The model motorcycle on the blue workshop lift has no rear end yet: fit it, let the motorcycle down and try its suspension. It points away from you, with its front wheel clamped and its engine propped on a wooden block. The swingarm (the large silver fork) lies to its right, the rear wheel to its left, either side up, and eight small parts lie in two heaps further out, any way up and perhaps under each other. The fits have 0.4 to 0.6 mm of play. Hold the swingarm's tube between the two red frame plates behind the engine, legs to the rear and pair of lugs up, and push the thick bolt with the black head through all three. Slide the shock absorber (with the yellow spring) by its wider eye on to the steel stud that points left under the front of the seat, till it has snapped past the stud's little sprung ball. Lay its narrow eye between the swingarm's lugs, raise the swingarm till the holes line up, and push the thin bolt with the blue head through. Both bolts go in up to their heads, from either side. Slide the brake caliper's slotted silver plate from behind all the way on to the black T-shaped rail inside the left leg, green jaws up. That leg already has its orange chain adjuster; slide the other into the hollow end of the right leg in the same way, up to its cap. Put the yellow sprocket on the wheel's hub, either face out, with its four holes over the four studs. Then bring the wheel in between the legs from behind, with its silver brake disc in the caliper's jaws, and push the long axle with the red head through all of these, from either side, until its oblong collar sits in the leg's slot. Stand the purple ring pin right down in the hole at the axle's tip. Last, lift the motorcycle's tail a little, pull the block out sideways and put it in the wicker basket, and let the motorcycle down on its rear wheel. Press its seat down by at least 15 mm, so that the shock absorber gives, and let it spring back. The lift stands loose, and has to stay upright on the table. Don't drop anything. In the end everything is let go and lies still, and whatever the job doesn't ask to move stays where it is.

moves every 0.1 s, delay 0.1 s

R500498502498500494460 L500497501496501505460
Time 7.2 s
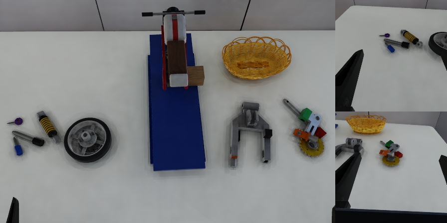C563 R589631273503499600600496497098 L420637276494504600600496506097

R499497504496499488460 L500494501493502510460
R498496508491498479460 L501490504486504517460
R497493511488497473467 L502488507481505522465
R498495515486496471479 L502489512478507523477
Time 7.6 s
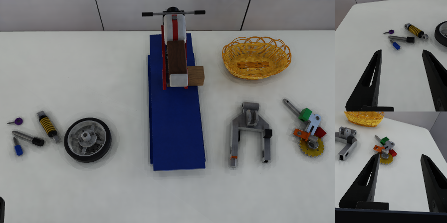C563 R588630274502505600596473499046 L420635276495517598599516502044

R501498518485496471492 L500492514478507522491
R498501520485494471500 L502496515480509520500
R494501520486491471500 L501496515482509518500
R496503520487493473500 L502498516482511518500
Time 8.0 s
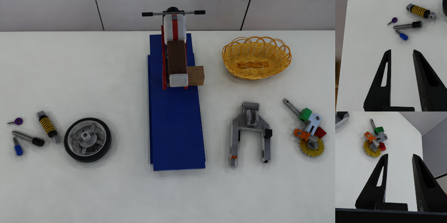C563 R587628280500520598575435514031 L420633282495542591589544484029

R495504519488493475500 L502499518482512519500
R487505520488487473500 L500502521480512520500
R483506520488484471500 L505503523479516521500
R488508521489488471500 L506509524479517520500
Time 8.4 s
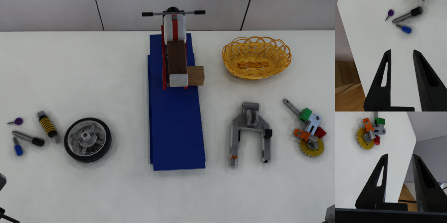C563 R585629287499534594542415531031 L420633288494563578568559457029

R485510521489486470500 L508515523479518518500
R481514520489485470500 L507520522478519517500
R481518519489486471500 L507521523478520517500
R479521519489484471500 L507521523478521516500
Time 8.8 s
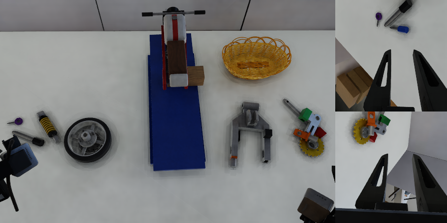C563 R580633294500545589498411545031 L422639297493581558537556426029

R480521518489483471500 L507521523478522515500
R481521518489483471500 L507521523478522514500
R481521518490483471500 L507521523478522513500
R481521518490483471500 L507520522479522511500
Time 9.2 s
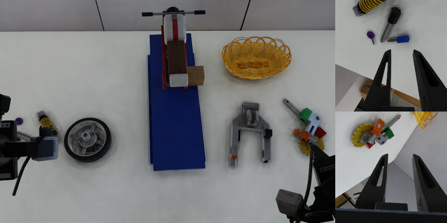C563 R574639301500556583453427549031 L424647305488593535500535406029

R481522517490482471500 L507519522480522510500
R481521517490482472500 L506516518483518508500
R481521517490482472500 L506514515486515506500
R482520516491482473500 L504509510490510504500
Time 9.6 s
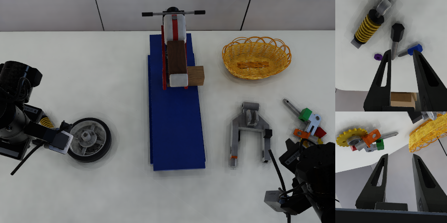C563 R567646307503564577418458539031 L426654312483598514471508405029

R483521515491482474500 L504504507494506502500
R489514509494489485500 L503501503498503501500
R495508504497497495500 L502500502
R499502501
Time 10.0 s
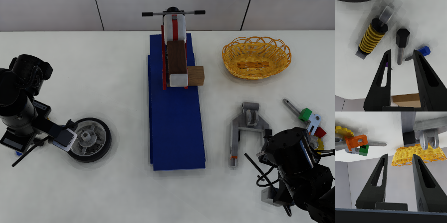C563 R562652312507569572404484524031 L426656314481598508464500407029

hold
R498499500
R498498500
hold
hold
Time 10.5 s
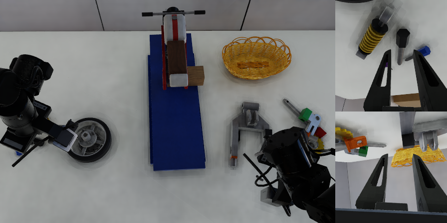C563 R562652312507569572404485524031 L426656314481598508464500407029

hold
R497503503498495494500
R493507507496490488500
R493508507496492489500
R496508504497496493500
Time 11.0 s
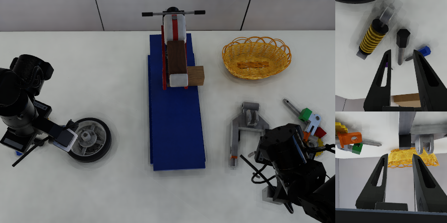C563 R561653313508570571402495517031 L427656314481598508464500407029

R498505501498498497500
R499502500
R500501500
hold
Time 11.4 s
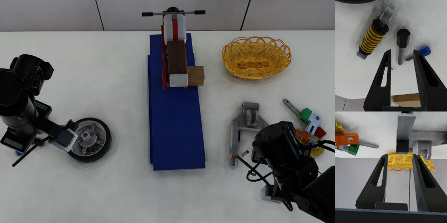C563 R560654314509571570401499514031 L427656314481598508464500407029

R500505505 L499506499499500499500
R501509509 L499512498
R501512509 L499514497498500498500
R503512507499500499500 L498514497
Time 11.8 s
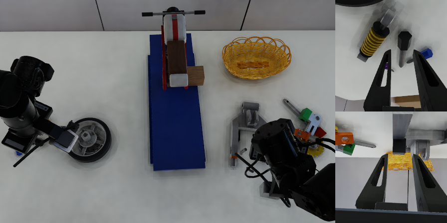C563 R559655316508570571401499513031 L427658315482598508463501407029

R503510504 L498509499
R503508503 L498508499
R502507503 L499508499
R502507503 L498509499
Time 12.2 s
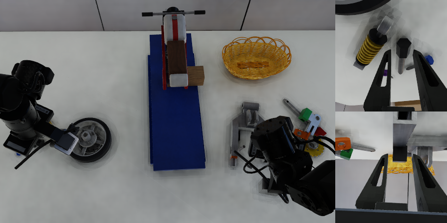C563 R560658319509570571401499513031 L426661314482598507463500407029

R502507504 L498510499
R503507503 L498508500
R502505501 L499505499
R502503499 L500502499
